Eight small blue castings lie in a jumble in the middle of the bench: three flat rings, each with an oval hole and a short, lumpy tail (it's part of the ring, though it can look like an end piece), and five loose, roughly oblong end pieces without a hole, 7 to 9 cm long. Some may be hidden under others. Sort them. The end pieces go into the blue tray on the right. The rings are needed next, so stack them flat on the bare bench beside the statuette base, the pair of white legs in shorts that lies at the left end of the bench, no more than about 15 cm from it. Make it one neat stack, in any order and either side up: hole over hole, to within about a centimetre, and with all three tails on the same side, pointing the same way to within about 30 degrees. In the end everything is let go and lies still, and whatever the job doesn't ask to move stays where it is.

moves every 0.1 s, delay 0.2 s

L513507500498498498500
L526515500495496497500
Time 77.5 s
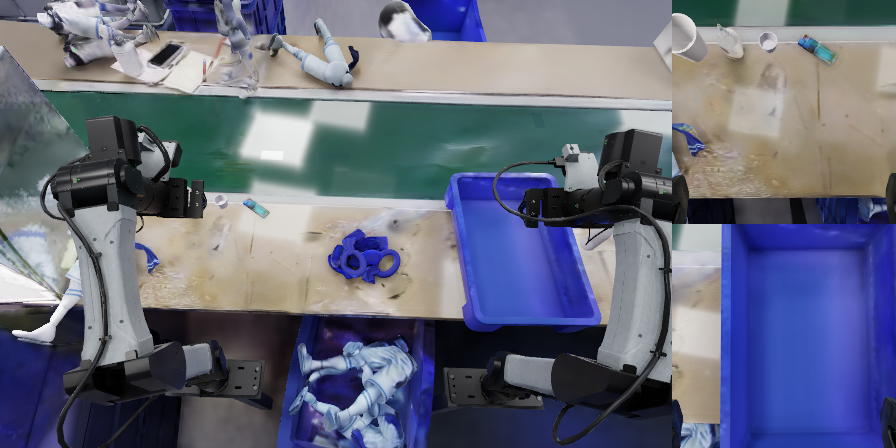C561 R603654341501588548600500499098 L426653345502588548600499497098

L525515500495496497500
L526515500496492496500
L528516502495491496500
L534520501494490496500
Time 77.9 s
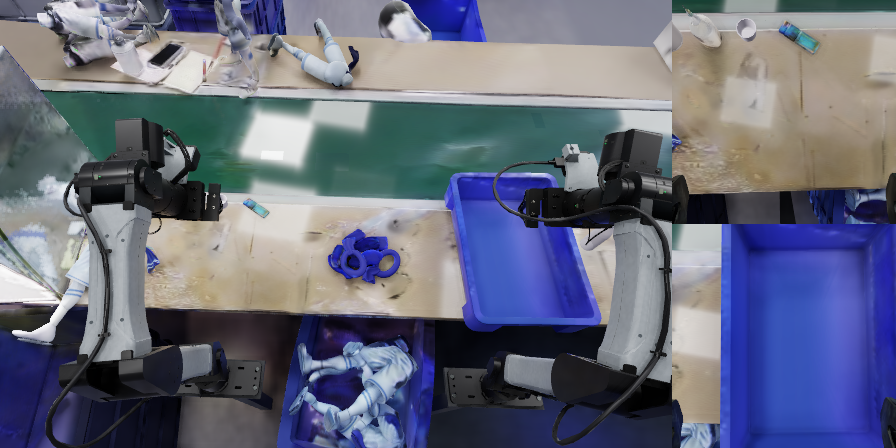C561 R603654341501588548600500499098 L434657345505590543600496497098

L522514502496490497500
L522516502495489497500
L526518502495489497500
L534522502493490496500
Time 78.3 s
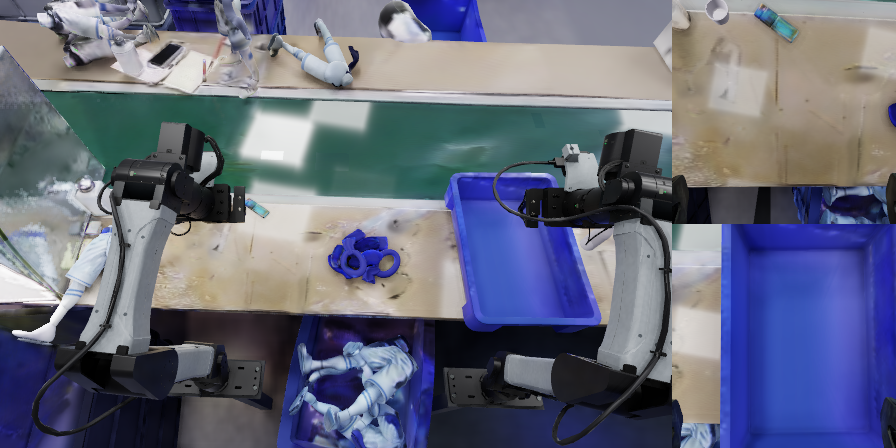C561 R603654341501588548600500499098 L444662345506593537600493502098

L523517502495491497500
L523517503495490497500
L528518502495490497500
L535522502493490497500
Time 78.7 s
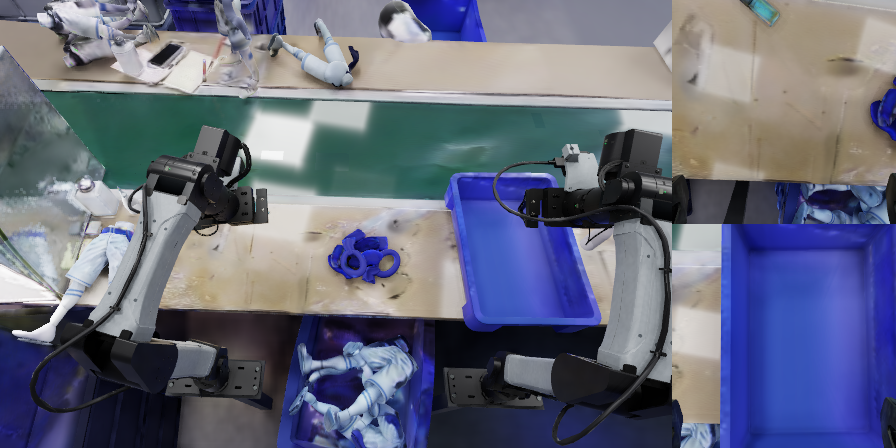C561 R603654341501588548600500499098 L454668345507595532599489508098

L524518502494491498500
L524517502495490498500
L528518502495490497500
L536522501494491497500
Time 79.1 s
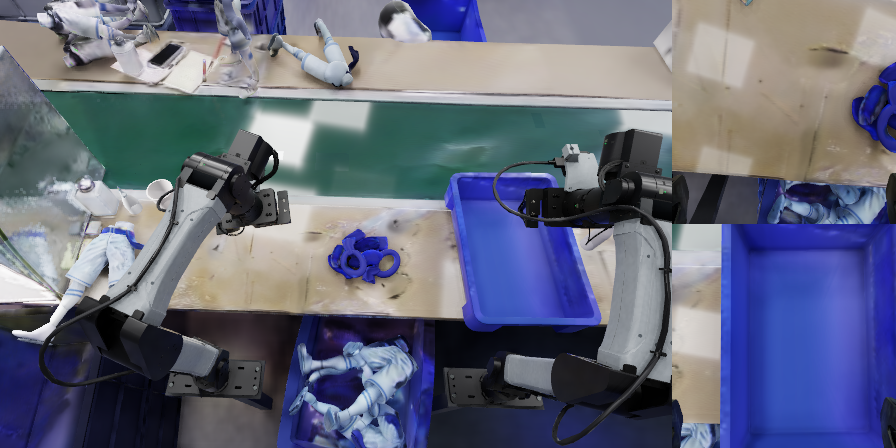C561 R603654341501588548600500499098 L464674346508596526598488515098

L525518501495492498500
L526517500494492498500
L531517501494491497500
L540521502493491496500
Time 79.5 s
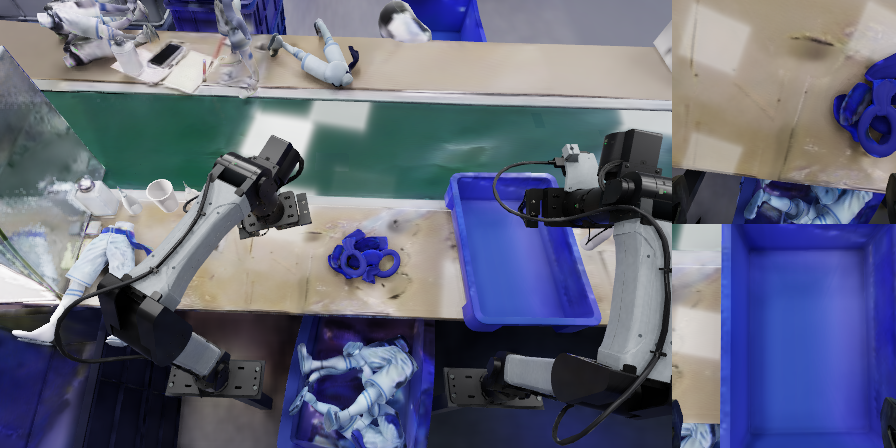C561 R603654341501588548600500499098 L473679346508598520597487521098

L531512503496492496500
L531508503496492495500
L536508504496492494500
L544513504495492494500
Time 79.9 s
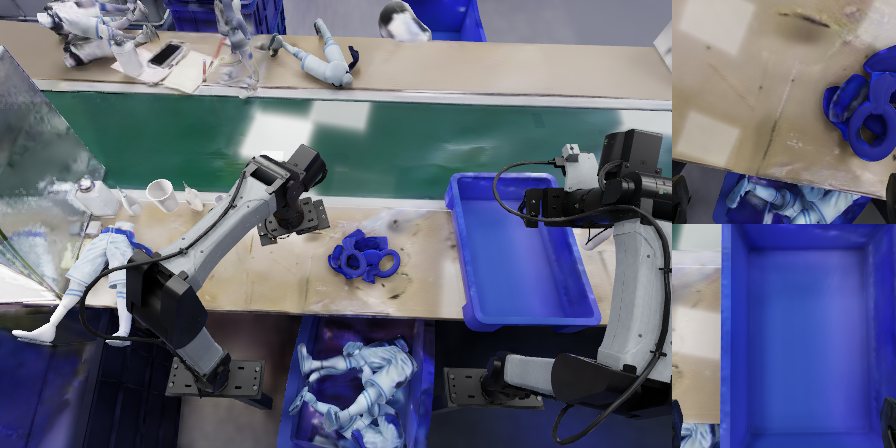C561 R603654341501588548600500499098 L481687346507599513596490528098

L534511502495493495500
L533511501495493495500
L537510503495492494500
L544515502494492494500
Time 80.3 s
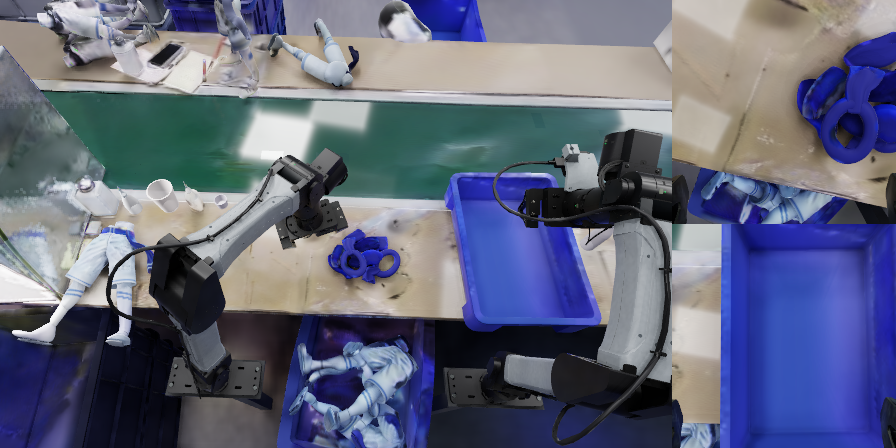C561 R603654341501588548600500499098 L491692346508599508594490534098

L534512501495493495500
L529514500495493495500
L527512502496493495500
L528514502496494495500
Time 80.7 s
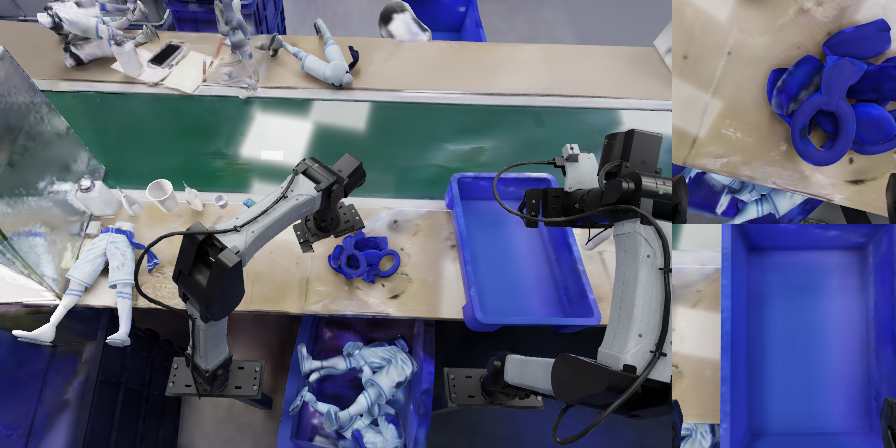C561 R603654341501588548600500499098 L500698347510599502591490540098

L525515500495495496500
L522511500496495496500
L519507501497496496500
L516505501499497497500
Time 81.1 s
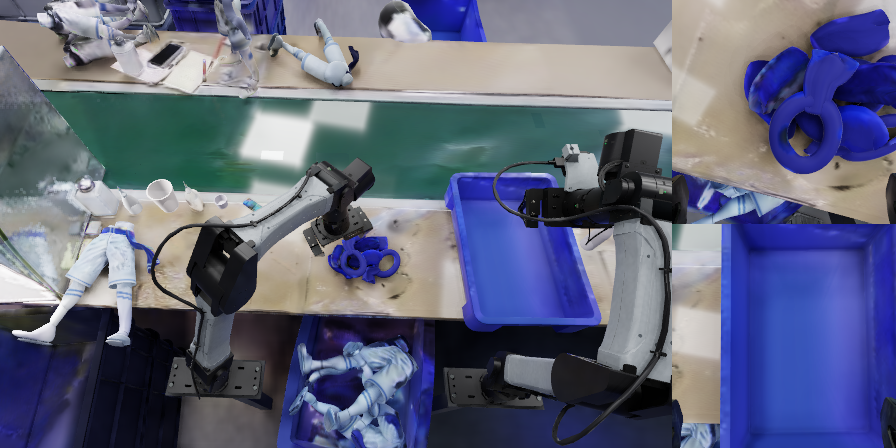C561 R603654341501588548600500499098 L506704347511599498589491545098

L514505501499498497500
L512506500500499497500
L510508500
L508510498
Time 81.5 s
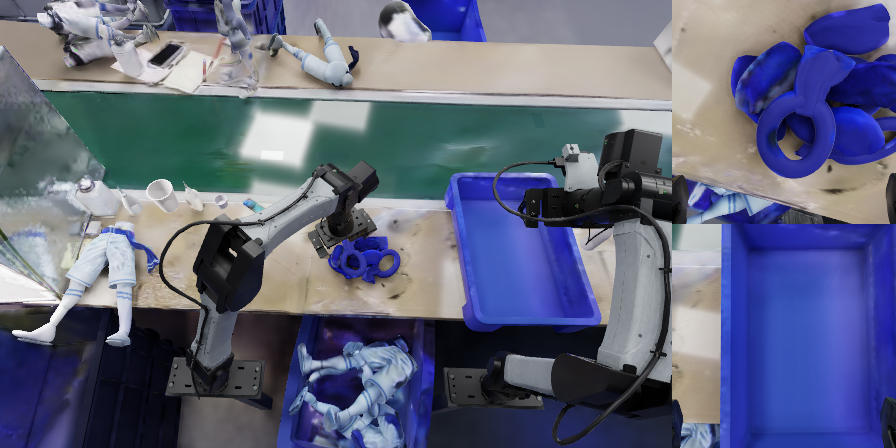C561 R603654341501588548600500499098 L508706348513599498588489546098

L505512495
L504511494
L504509495
L504507495
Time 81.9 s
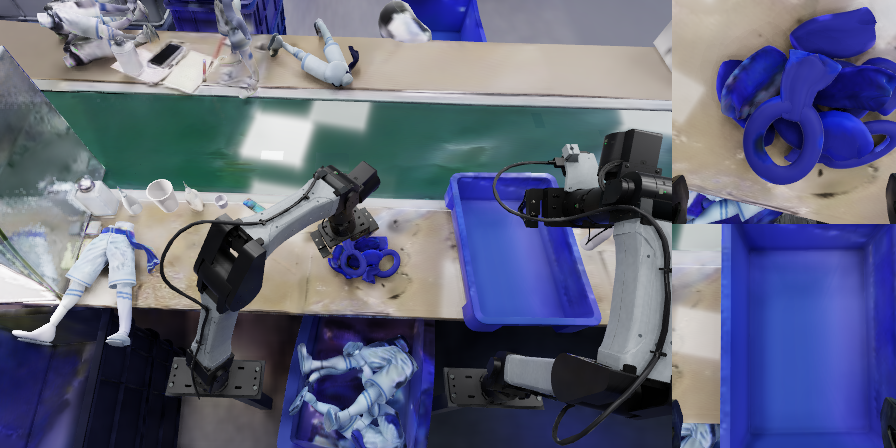C561 R603654341501588548600500499098 L509707348514599500588487546098

L503507496
L503507496
L503507496
L503506496
L502504497
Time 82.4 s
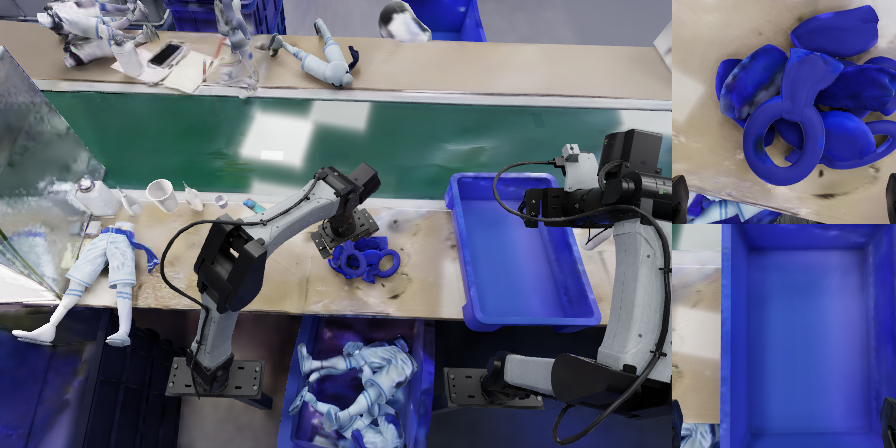C561 R603654341501588548600500499098 L510708348514599499588488546098

L501502499
hold
hold
hold
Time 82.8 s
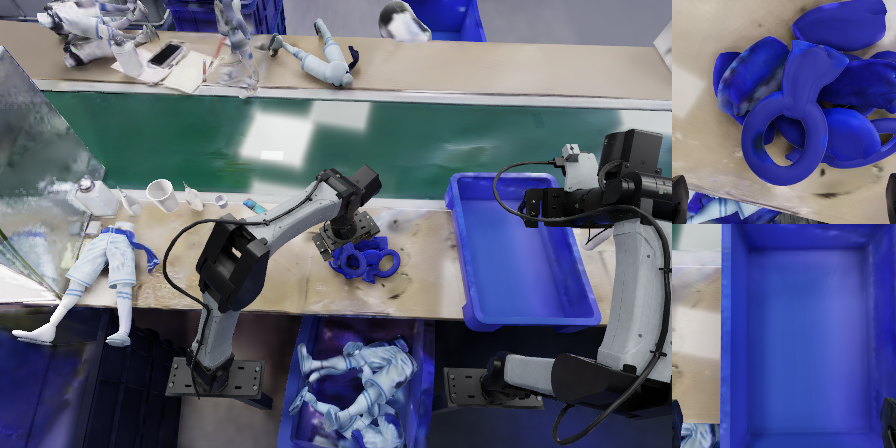C561 R603654341501588548600500499098 L510709347515599498588488547098

L503510497
L505519494
L505523491499500502500
L503519492
L502515496
L500512499
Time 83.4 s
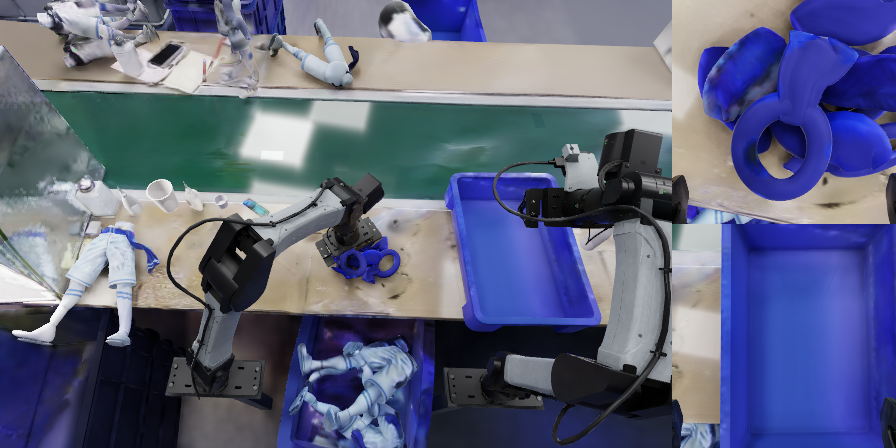C561 R603654341501588548600500499098 L512715345514599497588489546098

L500511500
L500510500
L500509500
L500508500
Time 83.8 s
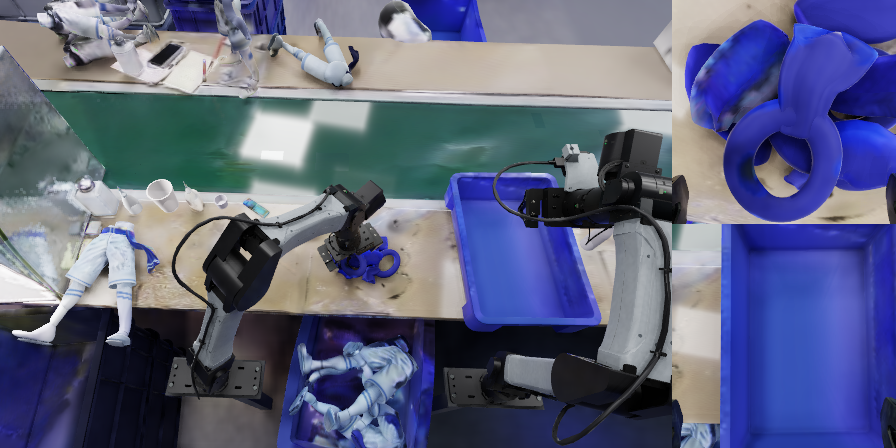C561 R603654341501588548600500499098 L513719345514599497588489547098

L500508500
L499508500
L499505500
L498502501
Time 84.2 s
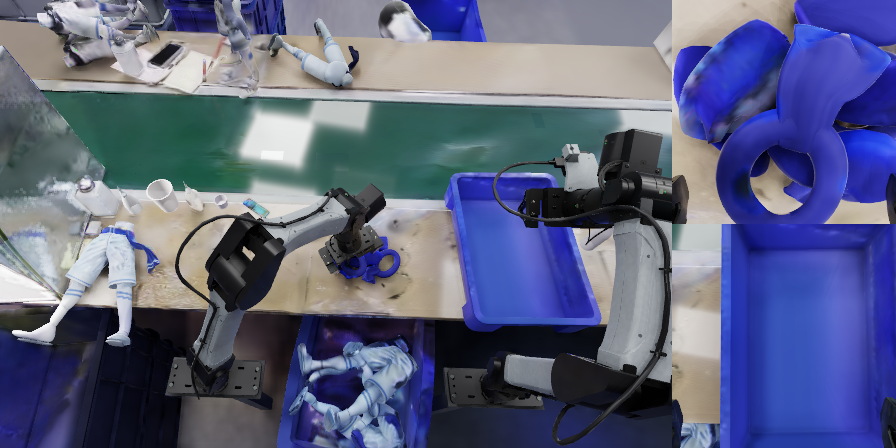C561 R603654341501588548600500499098 L514722345514599497588489547098

hold
hold
hold
L499500501501500501460
L499500501501500501460
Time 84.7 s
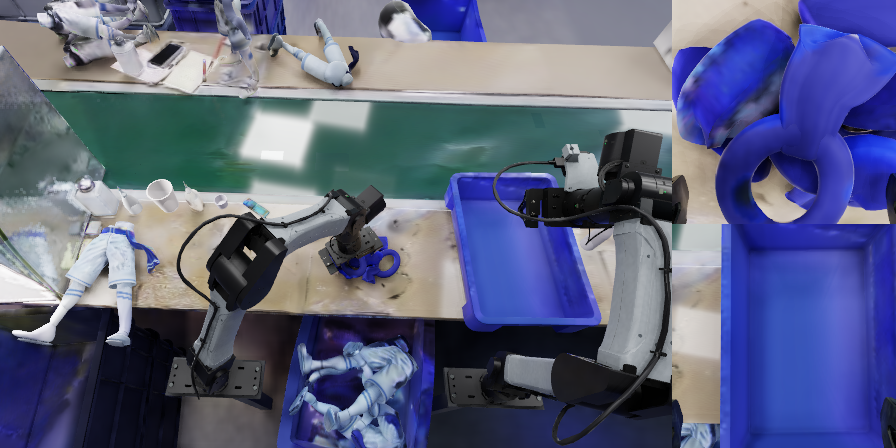C561 R603654341501588548600500499098 L513723344514599497588489547098

L500500501501500501460
L500500501501500501460
L500500501501500501460
L500500501501500501460
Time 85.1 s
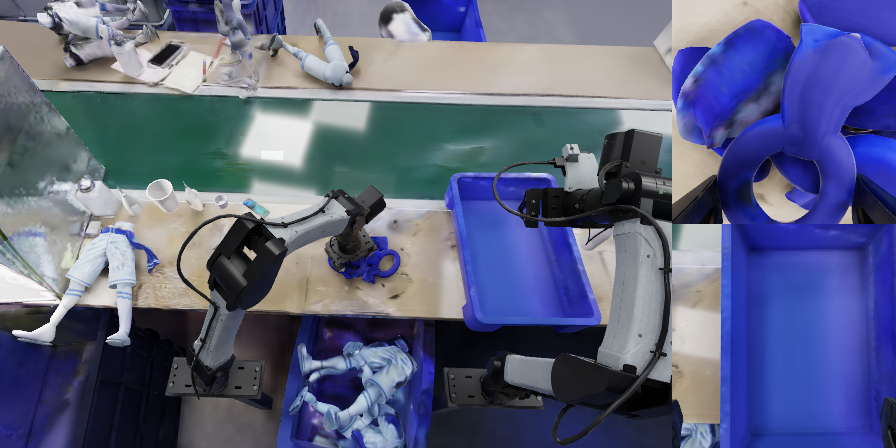C561 R603654341501588548600500499098 L513723344514599497588489547065

L500494502
L501488503
L500477504
L499467505
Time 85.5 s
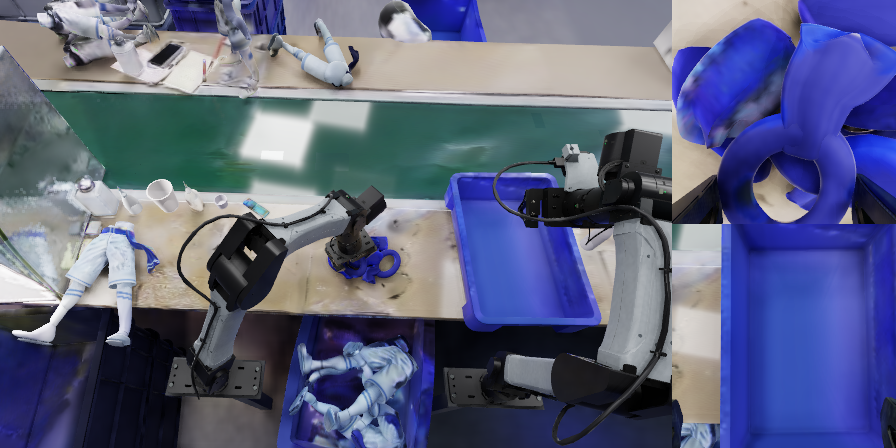C561 R603654341501588548600500499098 L513722344513599497588490547065

L494456506503500497490
L489447507504500496490
L494451508505500494490
L500458512507500492490
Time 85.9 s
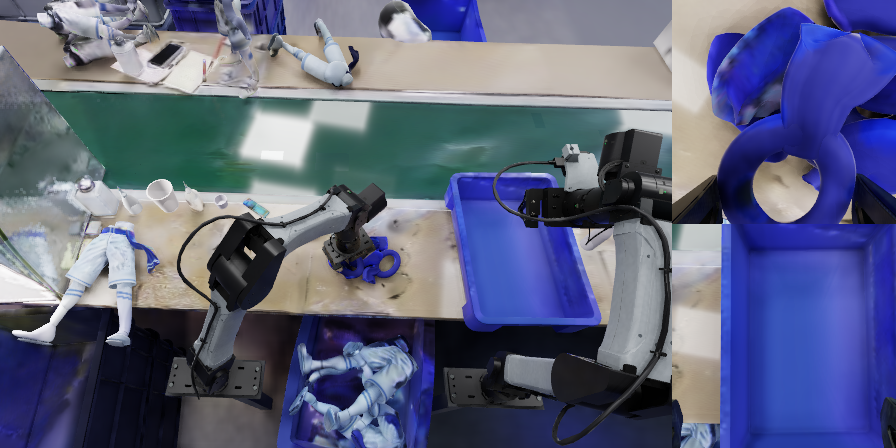C561 R603654341501588548600500499098 L510718341507599492588497547065

L501469512506500493490
L500477509504500495490
L500477509504500495490
L500477509504500495490
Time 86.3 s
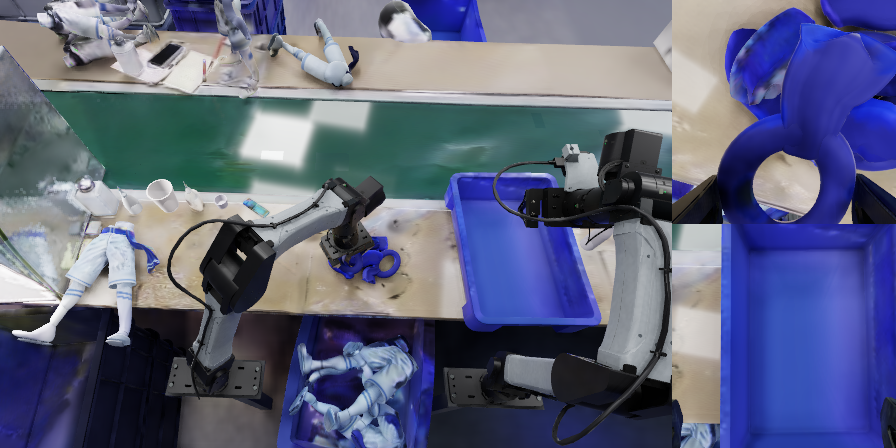C561 R603654341501588548600500499098 L510713342510599494588494547065

L500480507504500495490
L501485504503501496490
L501492501
hold
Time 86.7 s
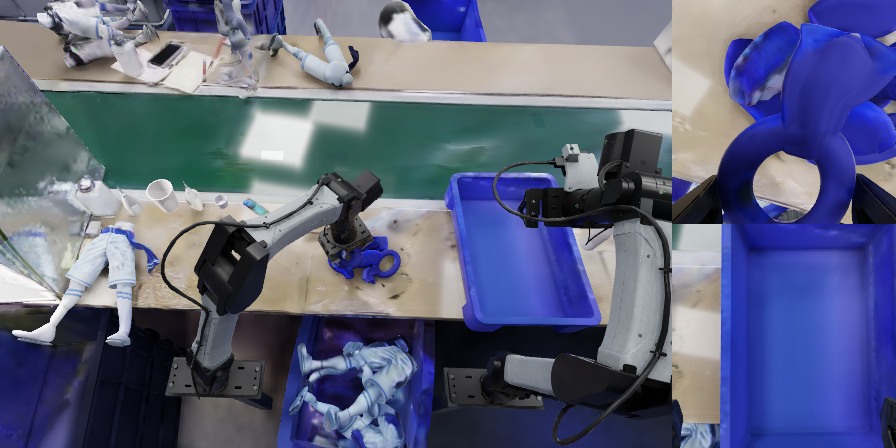C561 R603654341501588548600500499098 L510707344514599498588489547065

L500502499
L500502499
L500502499
L500502500
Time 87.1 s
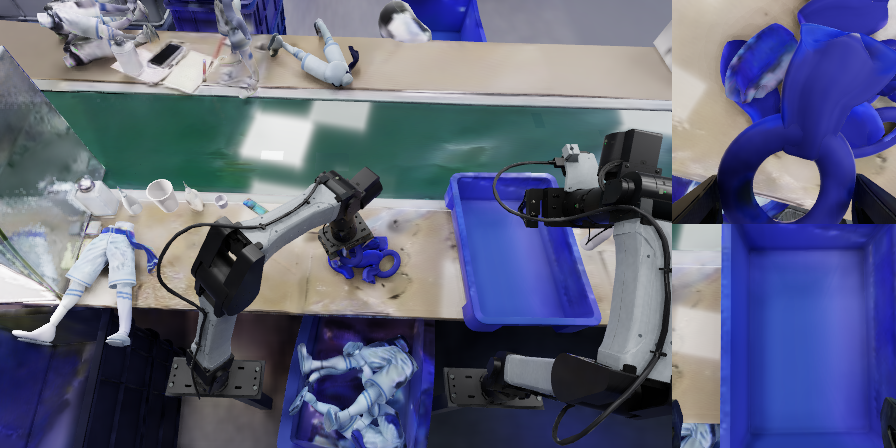C561 R603654341501588548600500499098 L510707345514599499588488546065

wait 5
L485502500501506501490
L470503501502513502490
L468503499502514502490
L464501499503518501490
L462501498504521501490
L466502498503519501490
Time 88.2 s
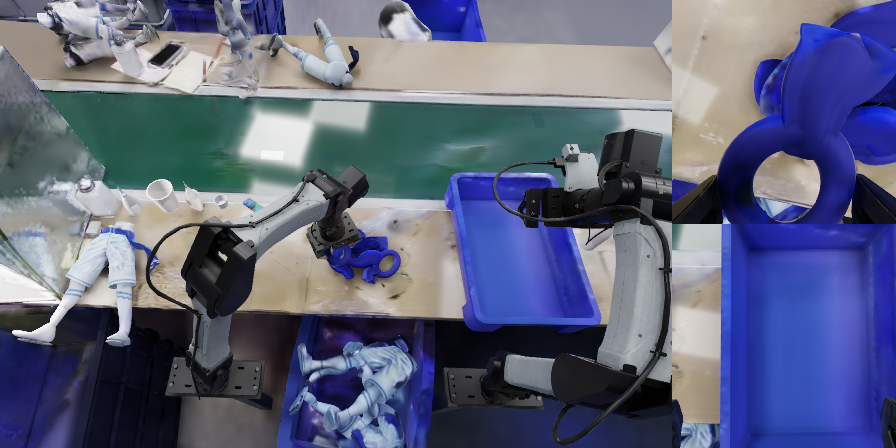C561 R603654341501588548600500499098 L501707345512599497592490537065

R488508502497495497500 L465502499504520501490
R476516505495489494500 L463504499504523502490
R476518504494490494500 L466504498503520502490
R476520505494489493495 L465504500504521502490
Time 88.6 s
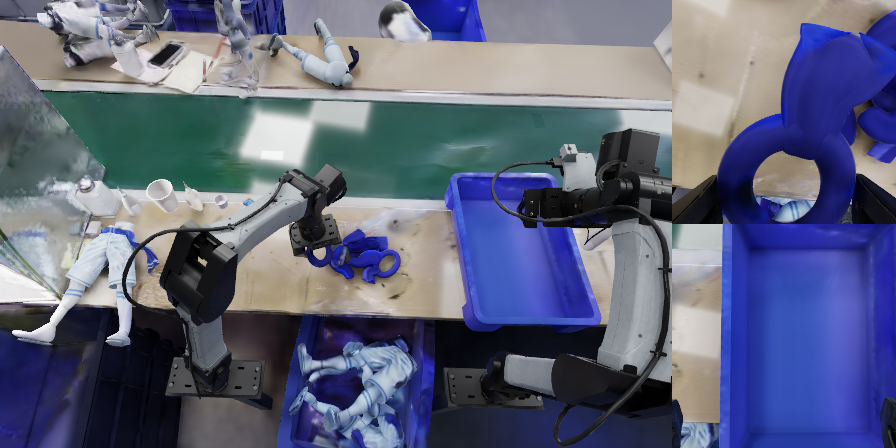C561 R599655342500589546600497504098 L489707345511599497597490520065

R475522506493488491495 L462505499504523502490
R477522506493489492500 L465505499504520503490
R476523506493489492500 L464504500504522503490
R474524507493487491500 L462505499504523503490
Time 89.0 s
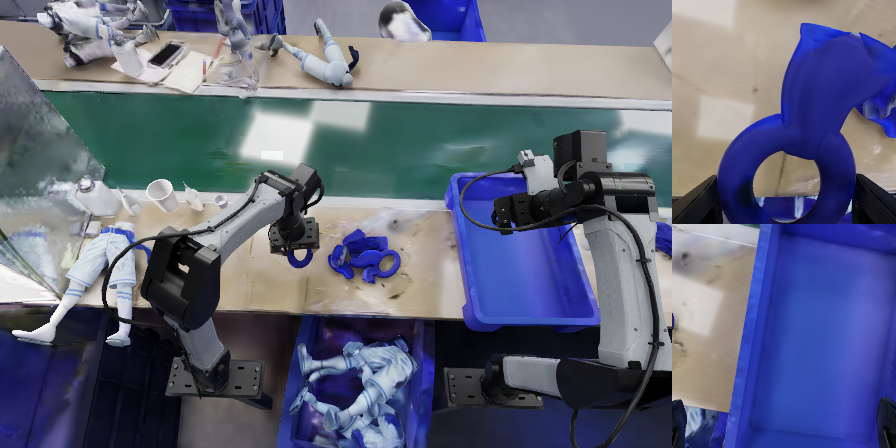C561 R589661343499592540598492520094 L477708345510599497599490502065

R476521506494488492500 L464505499503521503490
R475523506493487492493 L463505499503522503490
R473524507493486492493 L461505499503524503490
R475522506494487493500 L465506498503521504490
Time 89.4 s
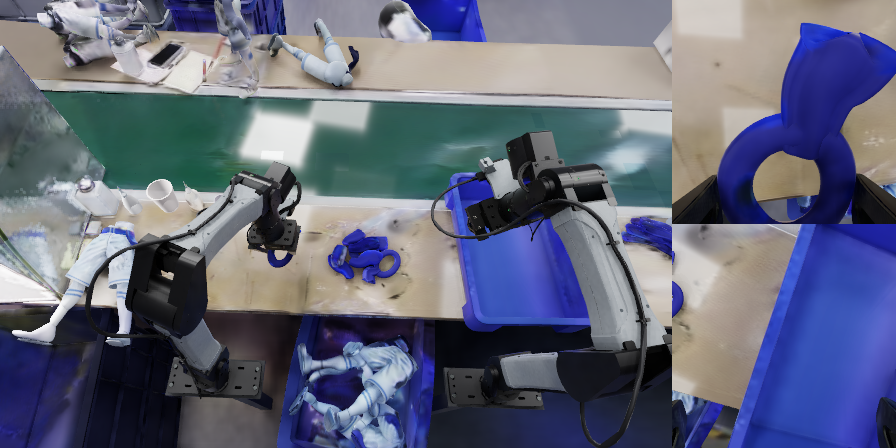C561 R580668344501594534593487534091 L466708345509600497598490484065

R474524506493486493500 L464505497503522504490
R472524506493484493500 L462506497502524504490
R475521506494485494500 L465506497502521503490
R473521507494485494493 L463506497502523504490
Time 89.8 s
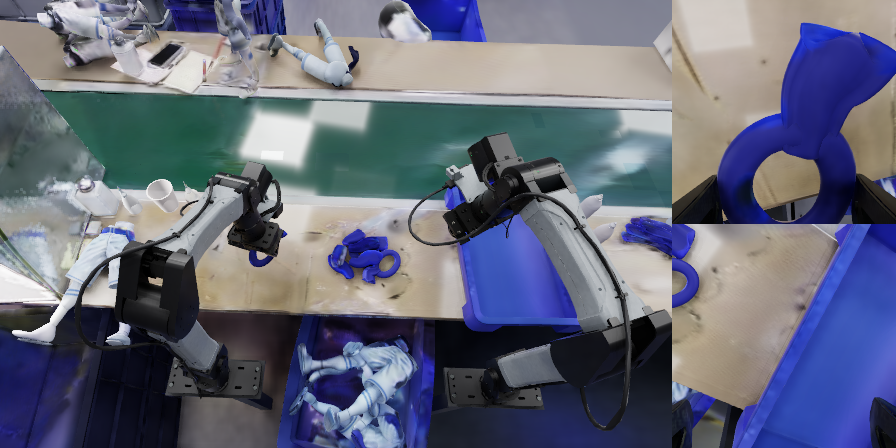C561 R570675346502596526585485550088 L455708346508600498594492466065

R471520508494483494493 L462506496502524504490
R472517508495485495500 L466506497502522503490
R470515510496484496500 L465506497501523503490
R468513512497483497500 L463506497501524503490
